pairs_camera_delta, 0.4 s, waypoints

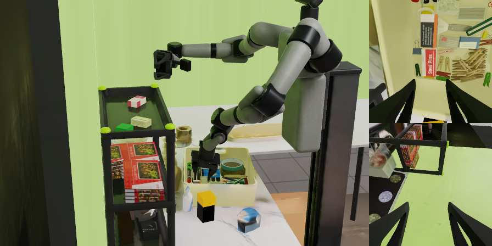R -103 -198 2138, -26 45 -86, 2 -88 -47, 58. L 63 197 2047, -15 87 48, 99 13 8, 44. Camera 1003, 0 -94 -35

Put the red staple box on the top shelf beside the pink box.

R: grip=+1 | L: position x=-15 y=+52 z=+32 rotation rx=+0.3 ry=-0.1 rz=+0.9 grip=+2
